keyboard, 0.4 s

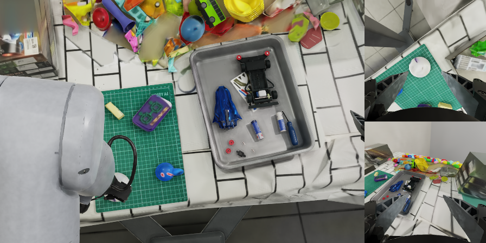R 379 795 236, -40 58 71, 88 2 48, 78. L -170 936 98, 0 100 1, -89 0 45, 78. Camera 997, 0 97 25, 100 0 0

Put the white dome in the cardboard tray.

L> d11 f11 s1 e3
